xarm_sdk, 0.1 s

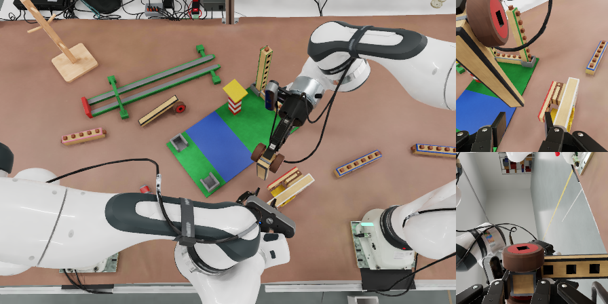R 153 -85 368, -84 53 -15, 11 -10 -99, 32. L 63 -82 275, 69 -32 -65, -53 -83 -16, 50. Camera -87 15 1036, 35 1 -94, -1 -100 -1
right.set_servo_cartesian([153.4, -85.0, 367.5, -98.5, 1.7, 57.4])
right.set_gripper_position(307)
left.set_servo_cartesian([62.7, -81.5, 275.1, -166.4, -48.2, -42.7])
left.set_gripper_position(488)

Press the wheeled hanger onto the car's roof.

right.set_servo_cartesian([141.3, -108.6, 367.4, -97.0, -2.0, 57.8])
right.set_gripper_position(0)
left.set_servo_cartesian([73.5, -82.8, 271.0, -170.8, -50.8, -39.8])
left.set_gripper_position(492)
